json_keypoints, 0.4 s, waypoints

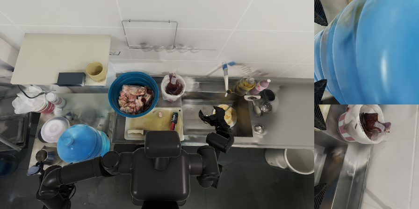R 375 -327 369, 78 23 -58, 29 -96 1, 95. L -12 586 217, 70 3 -72, 2 -100 -2, 95. Camera 41 12 1506, 29 1 -96, 1 -100 0
{"right": {"points": [281.2, -354.8, 438.6, 358.2, -272.3, 368.3, 391.3, -382.0, 369.1]}, "left": {"points": [-95.8, 582.5, 302.6, -11.2, 528.6, 215.3, -13.3, 643.2, 217.9]}}

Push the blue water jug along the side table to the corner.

{"left": {"points": [-54.0, 578.1, 296.8, 32.0, 519.1, 214.4, 34.3, 633.7, 214.4]}}
